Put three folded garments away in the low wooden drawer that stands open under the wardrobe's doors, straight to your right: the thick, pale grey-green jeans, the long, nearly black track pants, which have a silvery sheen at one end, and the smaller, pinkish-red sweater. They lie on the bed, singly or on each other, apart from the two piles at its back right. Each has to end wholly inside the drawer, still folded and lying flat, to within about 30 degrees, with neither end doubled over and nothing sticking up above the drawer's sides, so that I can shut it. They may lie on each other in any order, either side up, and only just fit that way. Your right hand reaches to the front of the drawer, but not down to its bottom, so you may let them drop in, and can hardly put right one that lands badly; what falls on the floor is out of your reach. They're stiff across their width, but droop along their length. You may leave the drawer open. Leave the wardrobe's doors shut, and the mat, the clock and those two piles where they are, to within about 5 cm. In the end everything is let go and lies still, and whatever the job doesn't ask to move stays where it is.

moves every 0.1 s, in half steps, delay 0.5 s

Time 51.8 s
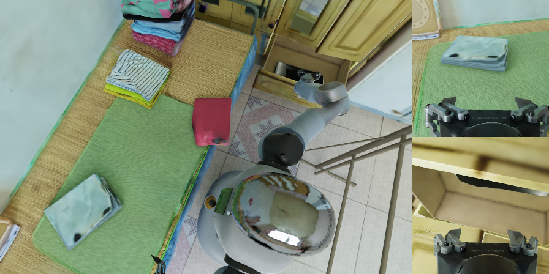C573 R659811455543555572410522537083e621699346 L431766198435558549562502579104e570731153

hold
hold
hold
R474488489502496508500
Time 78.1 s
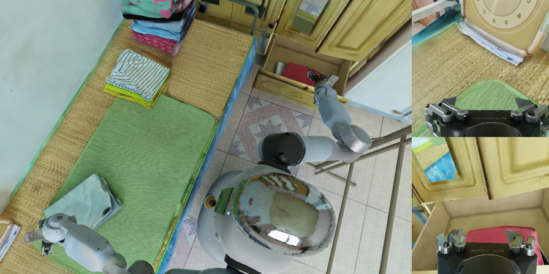C573 R657803443519553583591523465077e633716304 L310790218435573480470500595104e439724194

R503502496
R504502495
R504502495
R504502495
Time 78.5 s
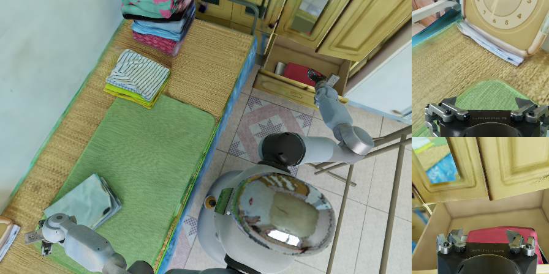C573 R657801442519553583591523465077e634715303 L310790218435573479470500595104e439724194

R504502495
R503502496
hold
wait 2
R474490489502490492500 L500530500
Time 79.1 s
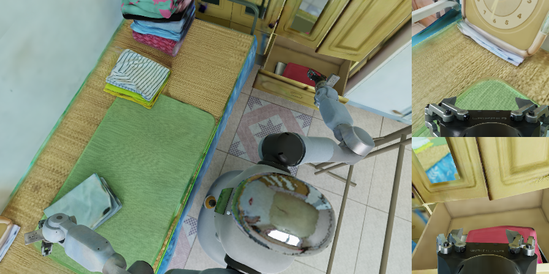C573 R657801442519553582591523464077e634715302 L310790218435573479470500595104e439724194

R447480478504482486500 L500558500
R438484474501480486500 L505570497
R435482476501478486506 L511562499498496496500
R429480474503476485506 L514556501499494498500
R437484475501478486500 L514548509501496497500
R437482475501478486500 L529532521500490496500
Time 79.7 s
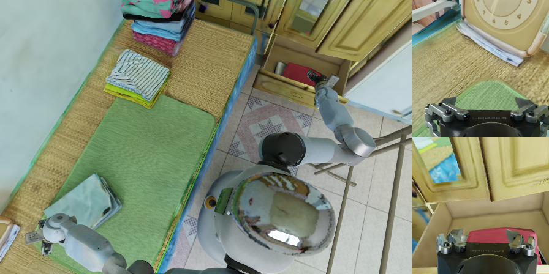C573 R653799440517551584593519470077e635713300 L309794219434573480470499595104e439724197

R434478474503476485500 L547518536501482493500
R437484472502478487500 L553516556505484493500
R438484474501478486506 L554516562505486493500
R436480473503478485506 L557514556504486491500
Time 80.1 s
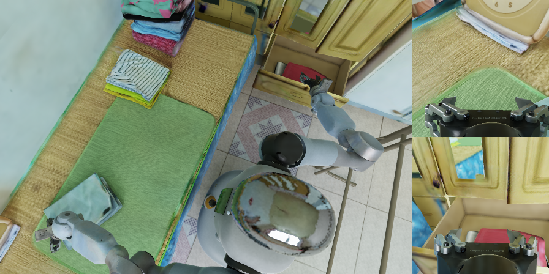C573 R641796435510549587598509484083e637707294 L311805220435573479467499595104e440724203

R438482474501478486500 L557514560504488491500
R437484472501478486500 L558514557508492489500
R437480472503478485500 L562514553509494486500
R437482472502478487500 L560512549509494486500
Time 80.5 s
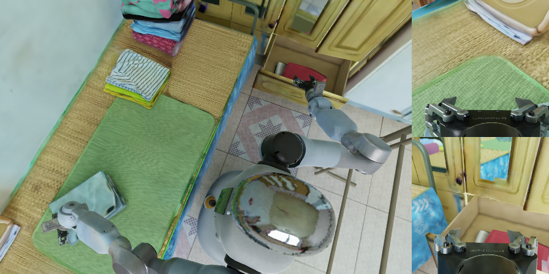C573 R630791430501546589600498500084e639701291 L319805225441575470455500589104e441725209

R439484471502478487506 L562510553510498485500
R438484470503478485506 L566508555512500484500
R440486469503480485500 L560508549512502484500
R440486469504478486500 L561508547510502485500
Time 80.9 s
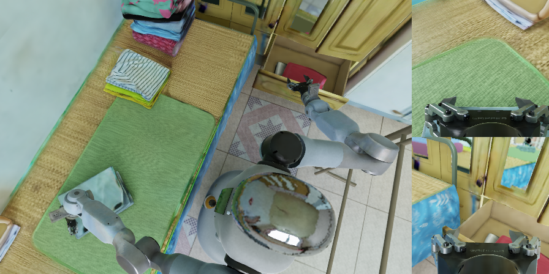C573 R618787425492545589598486515088e641695290 L330806235449580469448500585104e443727213

R441486466504476486500 L563506546510500485500
R448490467504480486500 L561508547512500484500
R447490465504480486506 L562508548512502484500
R443492462506478486506e502470508 L565506549511502483500e505508493
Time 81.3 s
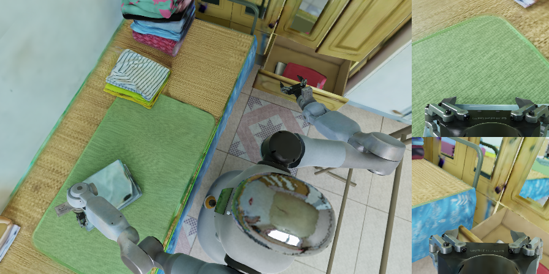C573 R607783420484544588593475529094e641689289 L341807244458587474446500584104e445731213

R449492464506480486500e500470509 L564508547509502484500e501504493
R450496461504478486500 L558504541509502486500
R449496459507476487500 L561502542510500485500
R454498461507478487500 L561506542510500485500
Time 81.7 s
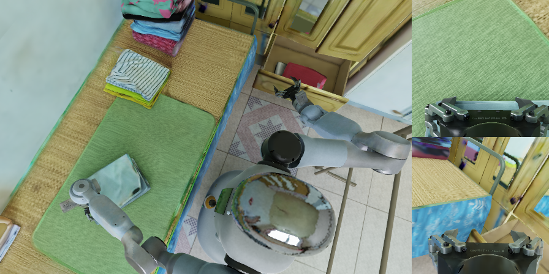C573 R596780413475543587584465541095e642684289 L353807252468592480446499584104e448734212

R455500458507480487500 L562506544510502485500
R454500457510480488500 L558502537506504486500e467464468
R458502456508480489500 L550498534507504487500e475470479
R462504455508480489500 L551498536507502487500
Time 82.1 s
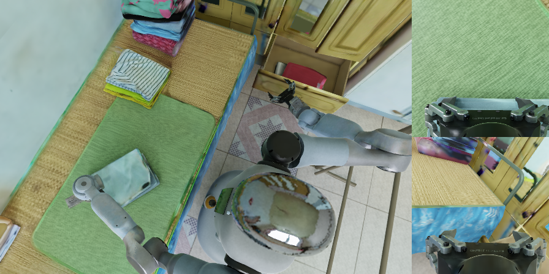C573 R587778406466541585572454551099e642679290 L365807260478597487445499584104e447734210

R463504452510480488500 L557500540509502486500
R464508454508480489500 L558502541510502485500
R466508453510480490500 L558502541510502485500
R466508450512480489500 L560502540509502484500e495492498
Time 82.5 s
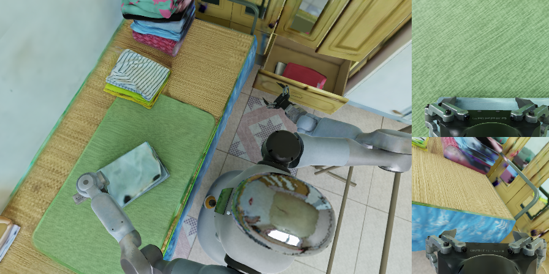C573 R579778399458540582559444558099e642677289 L378808269490599495446499584104e444731206

R469512451509482491500 L559502539509502486500e495492498
R470512453510480490500e500500504 L557502540509502486500
R472514447513480491500e501502506 L561500542510502485500
R474518448511480492500 L562502544509502484500
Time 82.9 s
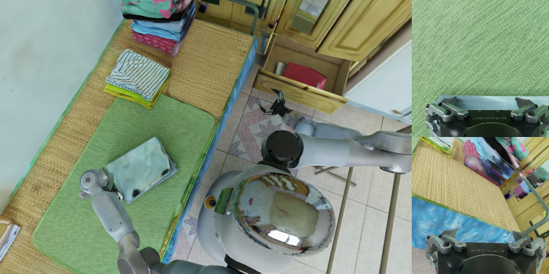C573 R572778390449537578545434561099e642676288 L389808277500600502446499584104e442728205

R478520446511480492500 L565504545511502483500
R477520444513480491500 L567504544511502483500e508510507
R482522446511482492500 L562504539510502485500e508510507
R482522449511482492500e500508513 L563504541507504487500
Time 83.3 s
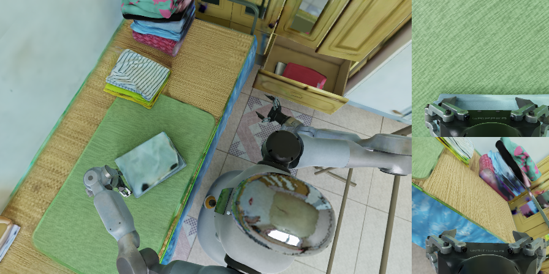C573 R566780380441534573531425559099e642677286 L400808284511599508446499584104e442728205

R481524444513480491500e501508520 L568504546509504486500
R479524443511480492500 L566504546509504486500
R482524446511482492500 L562504544507502487500
R480522445513480491500 L566504546507502487500
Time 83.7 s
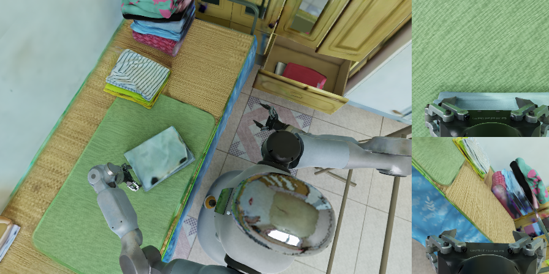C573 R561783370433532567517418555099e642679286 L411808292522596515446499584104e444730207

R482522446513482491500e501512515 L563504546505504488500
R482522446514482492500e501512520 L562504544506504490500
R478524442513478491500 L565504545507504487500
R481522447511480492500 L563504541507504487500
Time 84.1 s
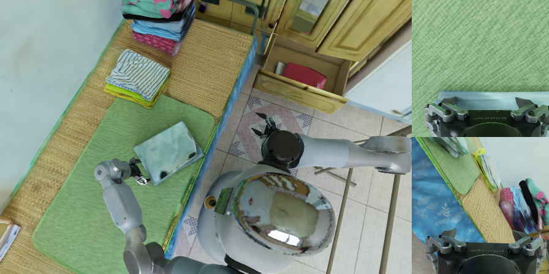C573 R557786359426530561504412548099e642681287 L423808301530593520448499585104e446732210

R481520447511480492500 L562504544505504488500
R480522445513480491500 L562504544506504490500
R482520449512482493500 L558504541506504490500e529520530
R487512468507488496500 L540504524502502492500e522516520
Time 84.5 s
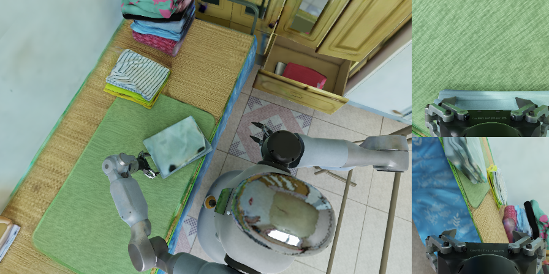C573 R553790348420529553492408538099e642683289 L435808310537590523450499587104e449735215

R496508488e501502515 L534504521502500492500
R498504496 L531504520503500494500
R500504496 L534504521503502494500
R500502496 L530504518502502495500
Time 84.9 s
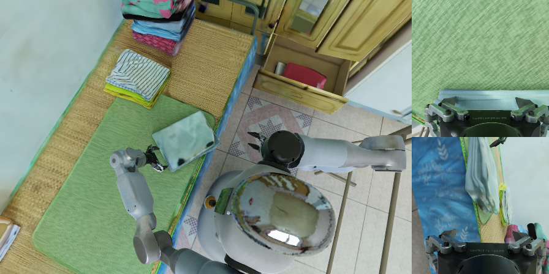C573 R549793338415529544482405527099e642685289 L445808318543586525453498588104e452737220

L524504515
L520504512503500496500
L516504509
L516504509501502497500
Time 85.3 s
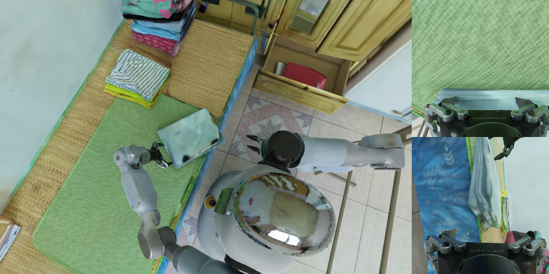C573 R549794337415529543481405526099e642686291 L451808322547584527453498588104e455738223

L516504509501502497500
L512504505
L512504505
L509504504
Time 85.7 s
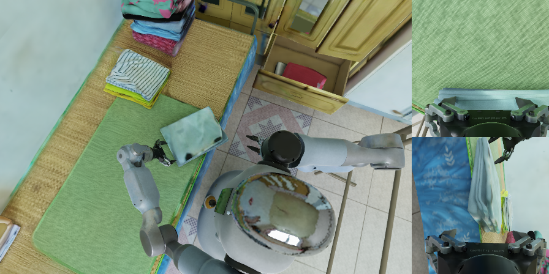C573 R549794337415529543481405526099e642686291 L453808324548583528453498588104e456739224

L506504503
L505502502
L504502500
L503502501
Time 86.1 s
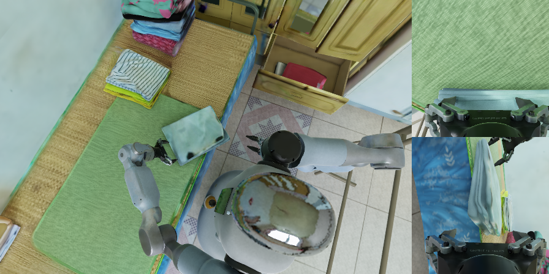C573 R549794337414529543480405526099e642686291 L455808326549582528453498588104e455738224

L504502500
hold
hold
hold
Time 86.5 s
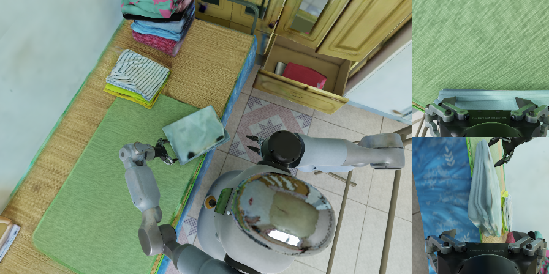C573 R549794337414529543480405526099e642688291 L456808326549582527454498589104e454737224

R486514512507500505500 L487478489
R471528522516498509500 L472454477498498501500
R464536531520498512500 L456438474
R483524518510500506500 L468456490e483486484
R476526522513500507500 L466464487496492509500
R461534530520498512500 L459462474489484517500
R461532532517498511500e471584518 L458460477491486516500
R463522529510500506500e477556521 L464460479490486519500
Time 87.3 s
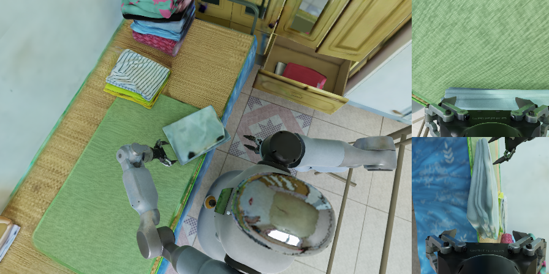C573 R544798340412520543485402516099e640697291 L453802322550583526453500588104e452736221

R453510527506500506500 L457462471485482522500
R442500531505500509500 L449456468485480526500
R443500533504500507500 L447458469483480527500
R467500520 L471472484491490516500
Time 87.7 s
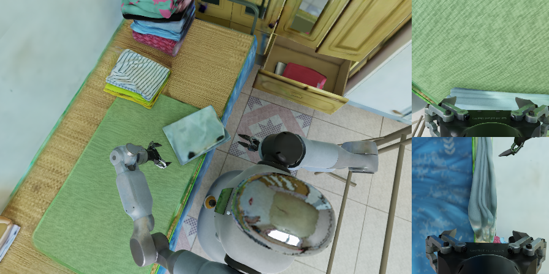C573 R537803345411510544492400506099e636711292 L446796318541588526446501584104e447732216

R470500516502500504494 L472474486491490514500
R468502517502500504494 L468476479490486515500
R464498522503500505500 L465470480491488516500
R480500513 L479480491494494510500
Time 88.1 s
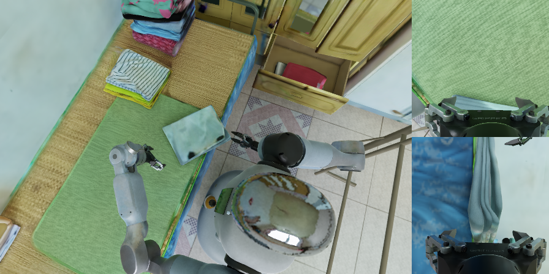C573 R527804351410504544496400502099e632720295 L438789311523595519433501574104e441725211

R482502509 L489490497
R482502509498502501500 L496494500
R482498512 L496494500
R484498509502500504500 L494494501
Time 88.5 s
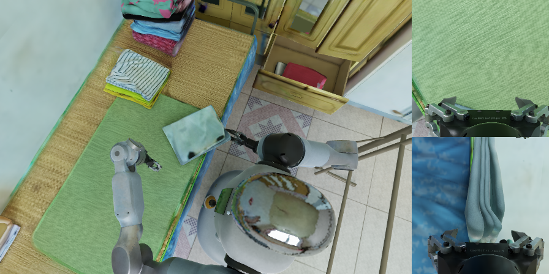C573 R521804354410501544499400500094e630724297 L433785308513598514427500569104e437718210

R488498507 L494494501
R489500506 L496496502
R489500506
R488500507
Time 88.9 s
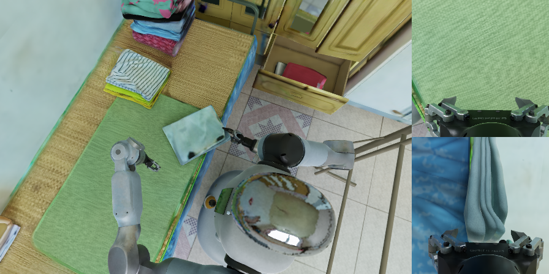C573 R518804355410501544499400501094e628727298 L432784307512598513427500568104e436716210

R489500506
R495500503499500503460
R498500501499500503460
R499500503500502500460
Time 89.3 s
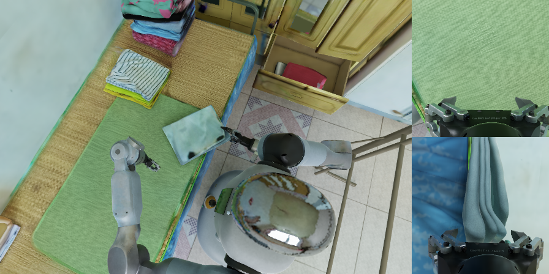C573 R515804357410499544500400500094e627728299 L432784307511598513427499568104e436715210

R496492505501502502460
R493496504501500502460
R499498503500500500460
R501498502500500500460
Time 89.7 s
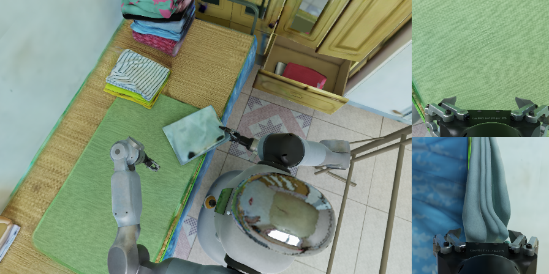C573 R515805357410500543500400500065e626729299 L432783307511598513427499568104e436715210

R501498502500500500460
hold
hold
hold
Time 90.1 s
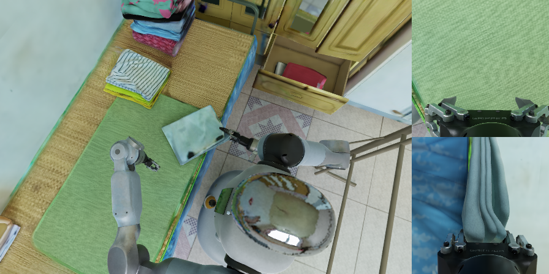C573 R514804357410499544501400499050e626729299 L432783307511598513427499568104e436715210

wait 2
R500470513506504486490
R500440525514506472490
R498416530517506468490
R494412526517504468490
R491412525517504468490
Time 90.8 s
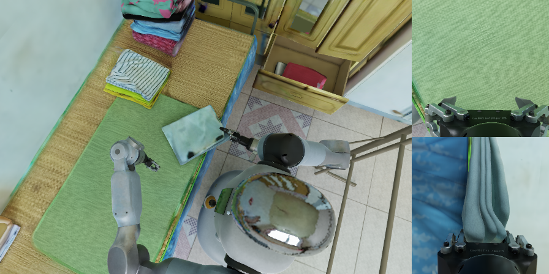C573 R514804357410499544501400500050e628726299 L432783307511598513427499568104e436715210

R492412527517504468490
R491414530517506468490
R490416532517506468490
R488418533515504469490
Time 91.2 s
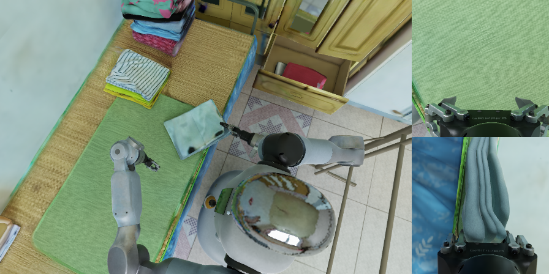C573 R515793363414516549476403490050e634714301 L432783307511598513427499568104e436715210

R488420536514504467490e507456510
R488424541514506467490e503476505
R490422544515508469490
R487426548514506467490
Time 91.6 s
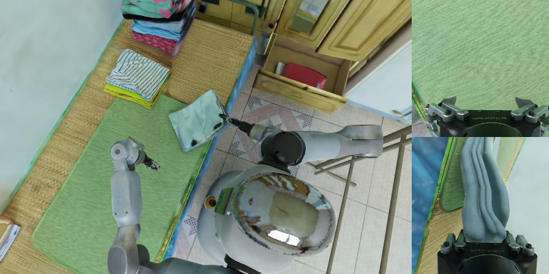C573 R516778370423532555451415481050e639698306 L432783307511598513427499568104e436715210

R484428547513506466490
R484430551514506467490e476520570
R484430554514506467490e467528579
R493430567514510467490
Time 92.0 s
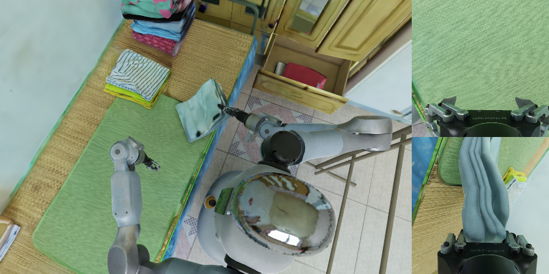C573 R515765379436545562430432477050e639691312 L432783307511598513427499568104e436715210

R498430572515510469490
R509442572514510475490
R520456571509510479490
R527462572507510480490
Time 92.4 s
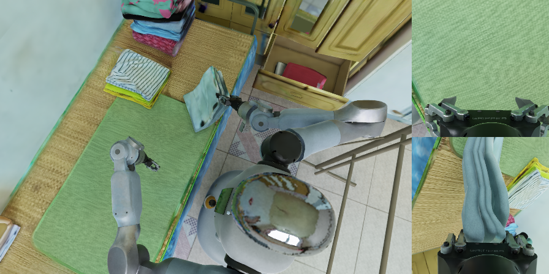C573 R515754389454556569413456478049e635690326 L432783307511598513427499568104e436715210

R517470548508506489490
R521476548507508492490
R535482556506508490490
R540474570506510490490
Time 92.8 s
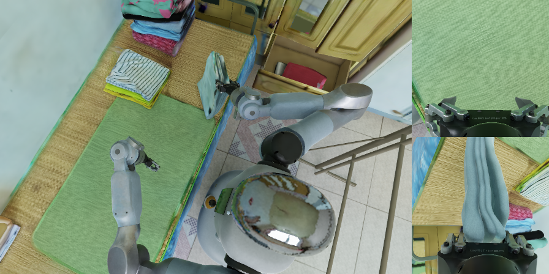C573 R517744402471559575405477481049e628692340 L432783307511598513427499568104e436715210

R531480549505508493490
R533486548504508495490
R541488555504508495490e506488494
R555486564503512494490e507486492
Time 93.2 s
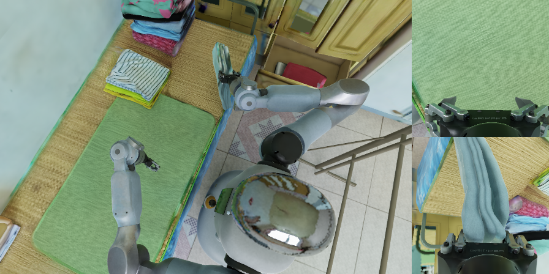C573 R521740412479559578402486485049e626692343 L432783307511598513427499568104e436715210

R541488546504508495490
R541492546504508498490
R549494553504508498490
R558492562504512498490
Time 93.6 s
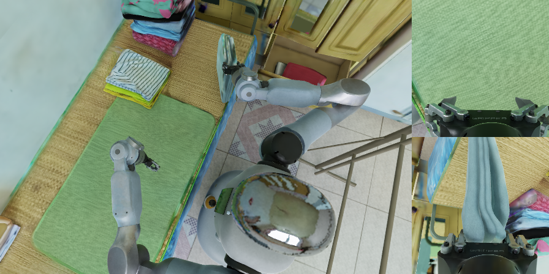C573 R528738421485558580401491489049e626692343 L432783307511598513427499568104e436715210

R542492545502508499490
R542492544502508499490
R550494550504510498490
R560494561504510498490
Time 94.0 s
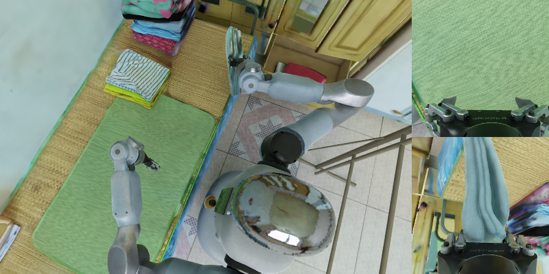C573 R536738430491558581400493493049e627690341 L432783307511598513427499568104e436715210

R544492544504508498490
R547492545504508498490
R548492551504508498490
R561490563504512498490
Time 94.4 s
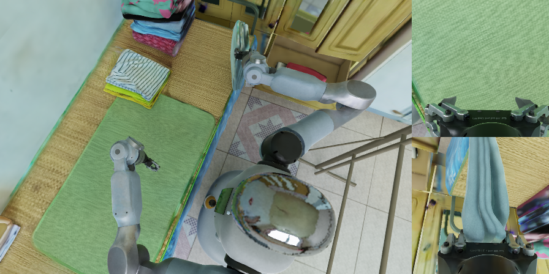C573 R544738439496558581400494498049e628691339 L432783307511598513427499568104e436715210

R544492544502508499490
R542492544502506499490
R547492550504508498490
R560492561504512498490
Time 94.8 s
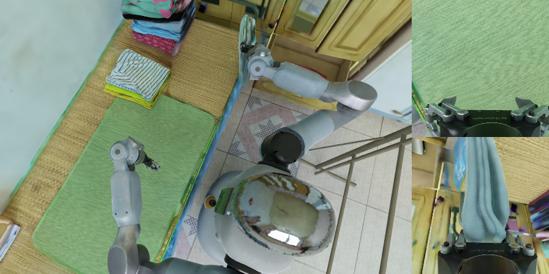C573 R552738448499557582400496502049e629690339 L432783307511598513427499568104e436715210

R542492544504508498490
R545492542504508498490
R552492547504508498490
R565492554504510498490
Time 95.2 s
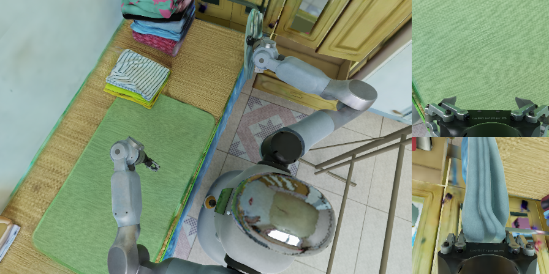C573 R561738457504557582400497507049e628690339 L432783307511598513427499568104e436715210

R548492538504508498490
R549494533502506499490
R559498534502506499490
R577498538504510498490
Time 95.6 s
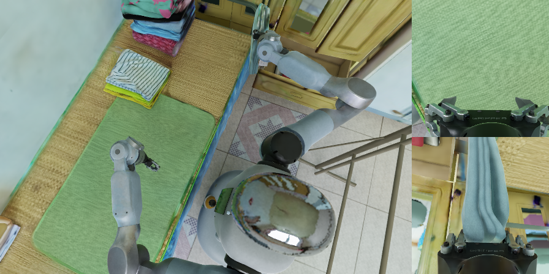C573 R570738465508557582401497512049e628690341 L432783307511598513427499568104e436715210

R559498525504510498490
R560500518501508497490
R569502518501508497490
R587504519502510499490
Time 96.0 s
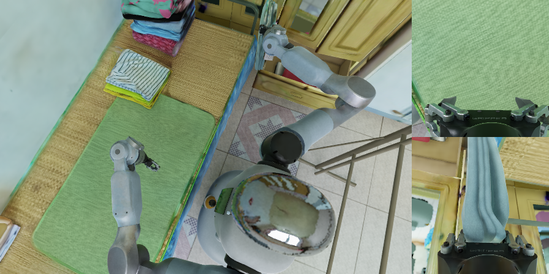C573 R579738472511557582401498515049e628690341 L432783307511598513427499568104e436715210

R562500514502508499490
R561500508502508499490
R568502509504506498490
R586504508504510498490
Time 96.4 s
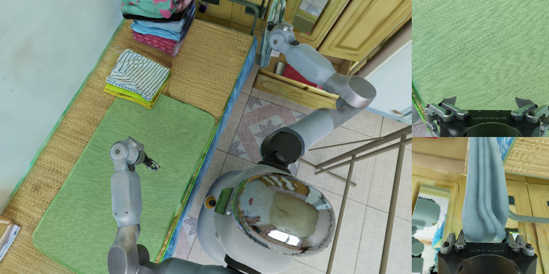C573 R591740476516557581402499520049e628690340 L432783307511598513427499568104e436715210

R564504504502508499490
R559504505502506499490
R571506505502506499490
R584508505501510497490
